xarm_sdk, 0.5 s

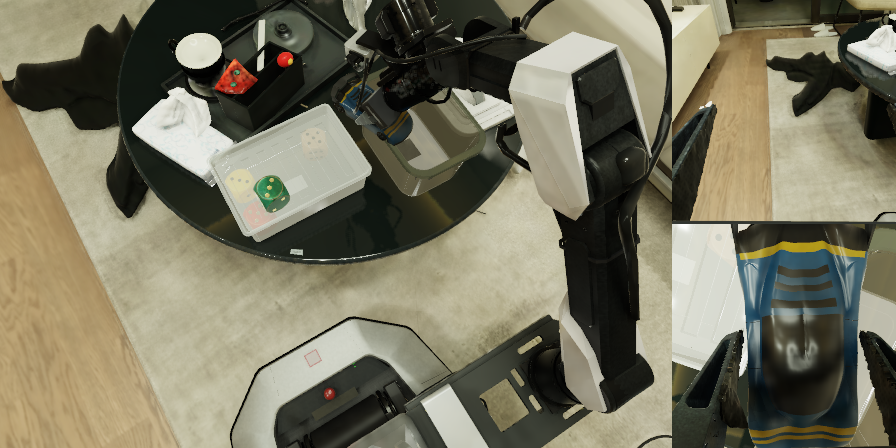R 512 -293 168, 46 18 -87, 36 -93 0, 65. L 123 328 265, 100 1 -2, 1 -100 -3, 101. Camera 162 -23 742, 32 -18 -93, -49 -87 0
right.set_servo_cartesian([511.5, -293.1, 167.6, 180.0, -29.6, 20.8])
right.set_gripper_position(545)
left.set_servo_cartesian([122.6, 328.3, 265.0, -119.8, -88.2, -59.6])
left.set_gripper_position(850)

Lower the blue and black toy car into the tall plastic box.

right.set_servo_cartesian([486.1, -367.1, 171.7, 179.9, -30.1, 2.2])
right.set_gripper_position(201)
